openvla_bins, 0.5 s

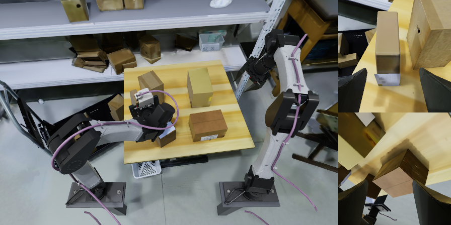R 315 -123 857, -26 31 92, 72 69 -3, 62. L -120 -26 886, -42 -62 66, 90 -39 21, 74. Camera 849, 0 -55 -84

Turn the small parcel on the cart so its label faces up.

128 128 128 128 128 128 178 117 114 145 132 130 121 101
